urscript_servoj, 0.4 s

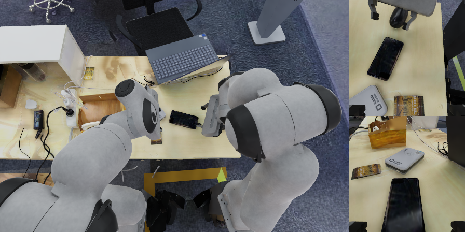R joints 57 11 -48 -158 108 130 -115, 362 -120 87, 27 70 -66, 94 -34 2, 77. L joints -11 -22 -16 -165 -40 145 141, 317 75 198, 0 -31 -95, -100 -1 0, 77. Camera -45 35 1057, 40 -3 -92, -8 -100 0
servoj([1.0011, 0.1872, -0.8294, -2.7608, 1.8863, 2.2703, -2.0065]) # right
rq_move(2) # right
servoj([-0.1936, -0.3882, -0.2859, -2.8714, -0.7009, 2.5254, 2.4558]) # left
rq_move(3) # left

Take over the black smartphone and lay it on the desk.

servoj([1.0145, 0.1444, -0.8341, -2.7781, 1.8578, 2.3166, -1.9661]) # right
rq_move(1) # right
servoj([-0.1889, -0.3924, -0.3000, -2.8703, -0.7219, 2.5179, 2.4686]) # left
rq_move(0) # left
